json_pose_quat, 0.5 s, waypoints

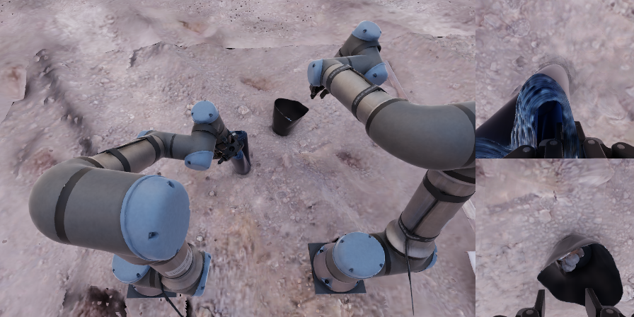R 617 -309 255, 11 24 -96, -20 96 22, 42. L 414 55 163, 16 -17 -97, -63 75 -23, 14. Camera -143 7 1046, 52 1 -86, -2 -100 -2
{"right": {"position": [0.617, -0.309, 0.255], "rotation": [0.066, -0.093, 0.986, 0.118], "gripper": 0.042}, "left": {"position": [0.414, 0.055, 0.163], "rotation": [0.045, -0.340, 0.933, -0.106], "gripper": 0.014}}

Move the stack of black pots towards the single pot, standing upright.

{"left": {"position": [0.412, 0.057, 0.167], "rotation": [0.044, -0.340, 0.933, -0.109], "gripper": 0.028}}
